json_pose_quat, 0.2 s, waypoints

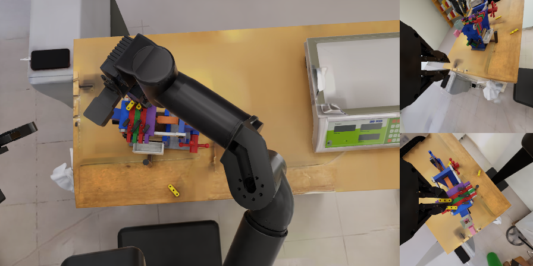R 494 -47 225, 0 1 -100, 62 79 1, 12. L 438 254 220, 49 -31 -82, -11 91 -41, 21. Camera 206 -187 1113, 21 -1 -98, -6 -100 0
{"right": {"position": [0.494, -0.047, 0.225], "rotation": [0.002, -0.325, -0.946, -0.005], "gripper": 0.012}, "left": {"position": [0.438, 0.254, 0.220], "rotation": [0.236, -0.106, 0.947, -0.188], "gripper": 0.021}}

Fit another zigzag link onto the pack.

{"right": {"position": [0.493, -0.048, 0.223], "rotation": [0.002, -0.326, -0.945, -0.003], "gripper": 0.000}}
